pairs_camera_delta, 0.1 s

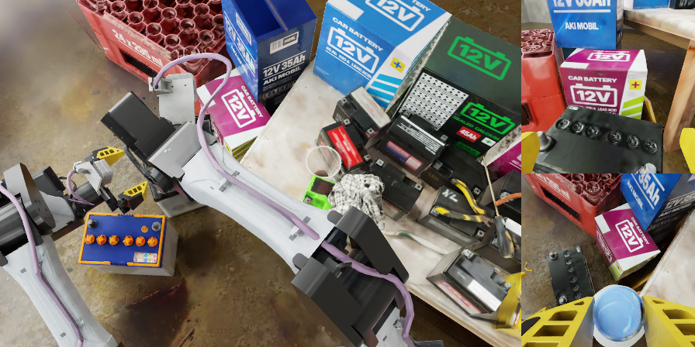R -121 -82 739, 1 -38 92, 100 -9 -5, 30. L -298 -9 988, 77 -54 34, 63 72 -28, 94. Camera 892, 0 -35 -94

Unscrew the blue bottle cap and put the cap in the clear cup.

R: position x=-37 y=-46 z=-17 rotation rx=+9.1 ry=-4.5 rz=+4.9 grip=-11 | L: position x=+5 y=+4 z=+0 rotation rx=+0.0 ry=+1.9 rz=+0.5
